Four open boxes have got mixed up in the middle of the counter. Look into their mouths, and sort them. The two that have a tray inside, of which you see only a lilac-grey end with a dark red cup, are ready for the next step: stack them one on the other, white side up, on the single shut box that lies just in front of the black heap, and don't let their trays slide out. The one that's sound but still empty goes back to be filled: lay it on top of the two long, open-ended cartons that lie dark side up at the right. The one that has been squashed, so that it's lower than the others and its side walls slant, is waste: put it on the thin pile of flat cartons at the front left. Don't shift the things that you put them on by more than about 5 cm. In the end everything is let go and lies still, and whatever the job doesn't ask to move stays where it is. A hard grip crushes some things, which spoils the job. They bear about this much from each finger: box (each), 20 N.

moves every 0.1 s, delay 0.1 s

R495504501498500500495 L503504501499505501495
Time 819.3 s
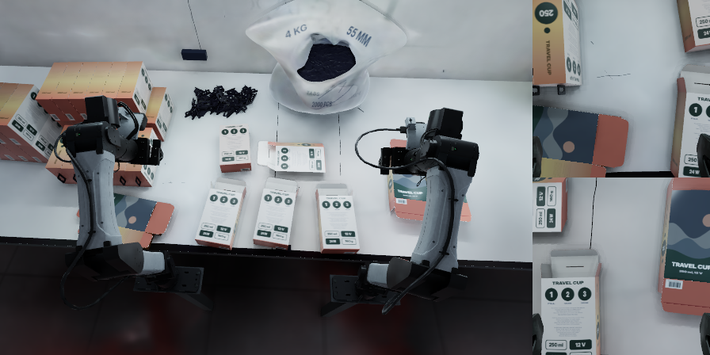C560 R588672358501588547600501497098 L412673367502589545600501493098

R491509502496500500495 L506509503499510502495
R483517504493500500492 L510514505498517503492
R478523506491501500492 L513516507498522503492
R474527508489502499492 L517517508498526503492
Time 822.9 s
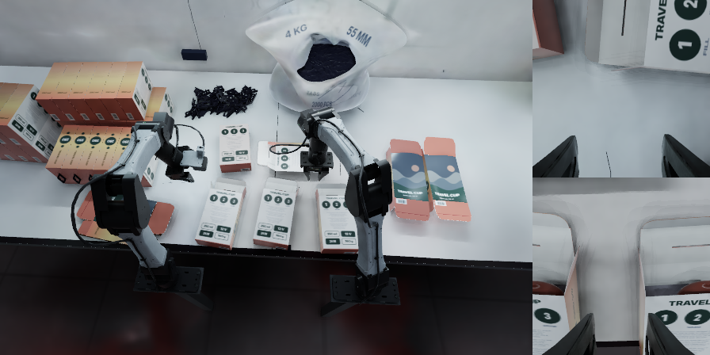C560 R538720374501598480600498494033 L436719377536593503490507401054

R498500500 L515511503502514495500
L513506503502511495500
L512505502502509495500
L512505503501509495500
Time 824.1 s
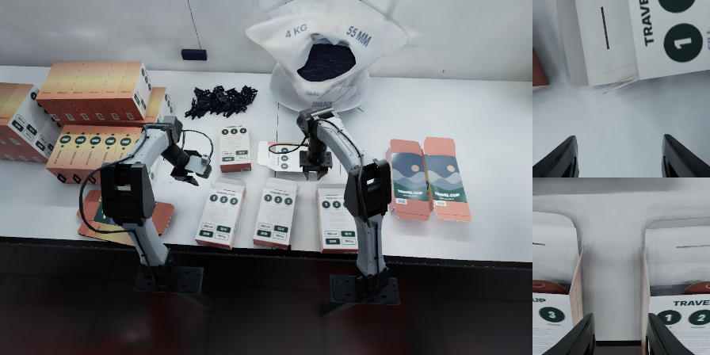C560 R537720374500598480600499494033 L440726378538592495468508406054

L508496504502501496500
L507497504501501497500
L505497504
L503497503
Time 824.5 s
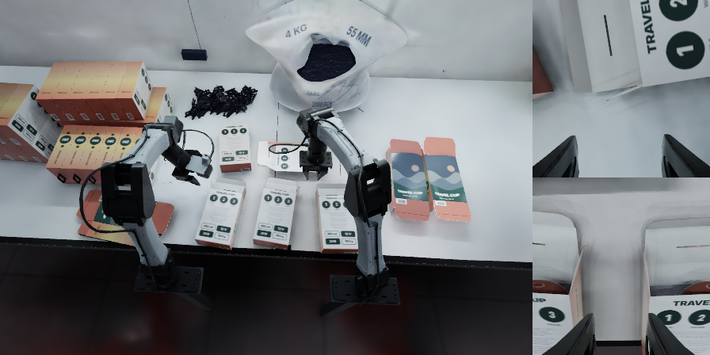C560 R537720374500598480600499494033 L442726378541591495467509406054

L501497504
L500497503
L500498502
hold
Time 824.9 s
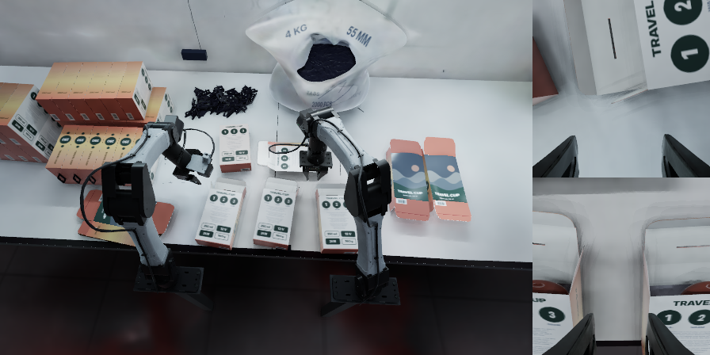C560 R537720374500598480600499494033 L442725379541591495467510406054

hold
hold
hold
R505500496499505501540 L504500500500501500495
R510500493499510502540 L509500500500503500495
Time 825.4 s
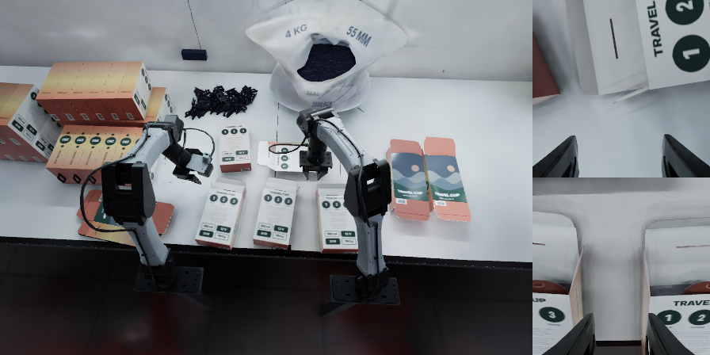C560 R537720374500598480600499494043 L442725379541591496467510406052

R518501487497517503530 L516500500500504500500
R523496484498522504512 L521500500500505500500
R526492484499526504505 L526500500500507500500
R524491483500526505500 L529500500499507500500
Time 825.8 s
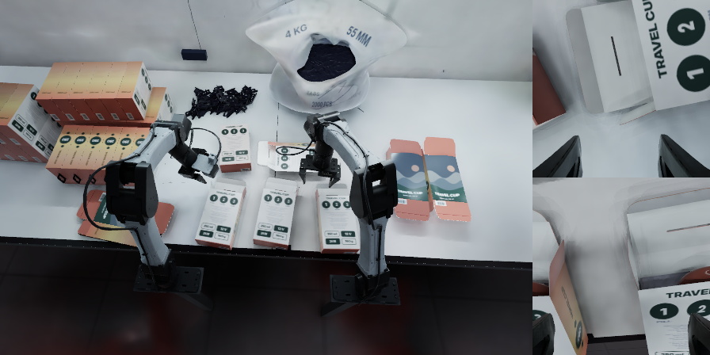C560 R543722368495597476597499476083 L449725379541591493459511409049

R523494482499526505500 L532500500499507500500
R523495481498527505500 L533500500499507500500
R523496481497527505500 L533499500499507500500
R523496481498527505500 L532499500498506500500
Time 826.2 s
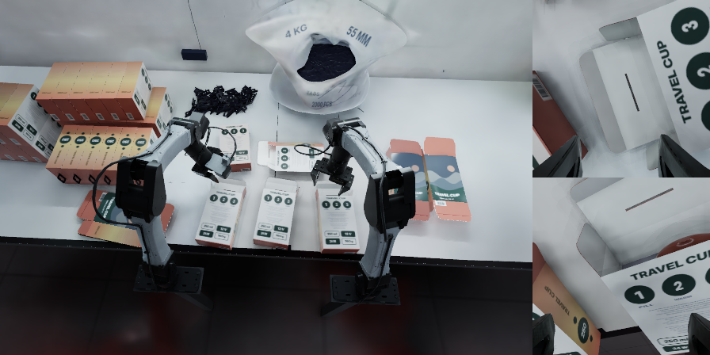C560 R550721363487596476589501454083 L460725379540591490450513414049

R523496482498526505500 L532500499498506501500
R522496481498526505500 L533500499498507501500
R522497482498526505500 L533500499498507501500
R522498481498526504500 L532500500499507501500
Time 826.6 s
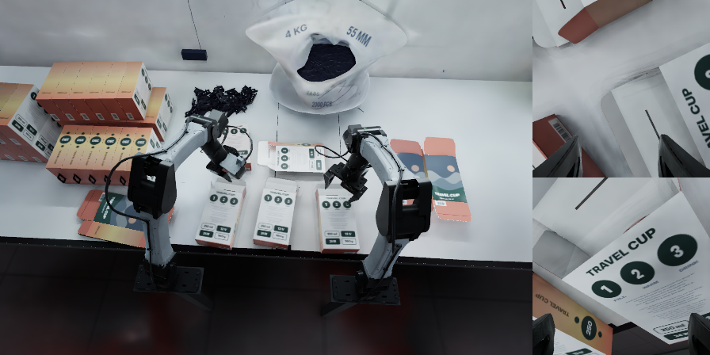C560 R558721358477595478573502432083 L472724379539591485441512420049

R522498482498526504500 L532501500499507501500
R522498482498526504500 L531501500499507501500
R521499482498526505500 L529501500499506501500
R521499482498526505500 L527501500499506501500
